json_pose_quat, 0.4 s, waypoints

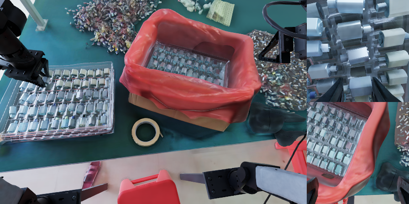R 280 -358 309, 47 -1 -88, -1 -100 1, 98. L 390 323 121, -2 3 -100, 98 -18 -3, 36. Camera 63 0 547, 44 -10 -89, -12 -99 6
{"right": {"position": [0.280, -0.358, 0.309], "rotation": [0.004, 0.970, -0.007, 0.242], "gripper": 0.098}, "left": {"position": [0.390, 0.323, 0.121], "rotation": [0.018, -0.767, -0.641, -0.002], "gripper": 0.036}}

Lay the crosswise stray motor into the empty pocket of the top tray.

{"right": {"position": [0.280, -0.358, 0.310]}, "left": {"position": [0.391, 0.326, 0.113], "rotation": [0.015, -0.767, -0.642, 0.000], "gripper": 0.026}}
